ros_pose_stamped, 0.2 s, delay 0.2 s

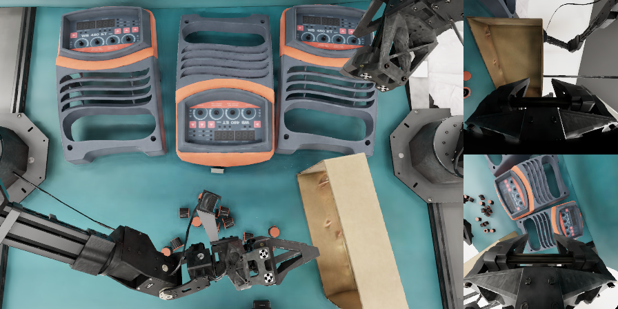R 115 -205 251, 16 35 -92, 91 -41 1, 63. L -178 -127 173, 17 -98 -2, 1 -2 100, 52. Camera -128 -12 675, 20 -2 -98, -2 -100 1
right_pose: {position: {x: 0.1151, y: -0.2049, z: 0.2506}, orientation: {x: -0.822, y: -0.535, z: -0.164, w: 0.103}}
right_gripper: {position: 0.0634}
left_pose: {position: {x: -0.1785, y: -0.1271, z: 0.1727}, orientation: {x: 0.711, y: 0.065, z: 0.059, w: 0.698}}
left_gripper: {position: 0.0525}

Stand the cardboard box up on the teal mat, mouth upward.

right_pose: {position: {x: 0.1151, y: -0.2051, z: 0.2508}, orientation: {x: -0.822, y: -0.535, z: -0.164, w: 0.103}}
left_pose: {position: {x: -0.1723, y: -0.1364, z: 0.1788}, orientation: {x: 0.709, y: 0.065, z: 0.061, w: 0.700}}
left_gripper: {position: 0.0517}
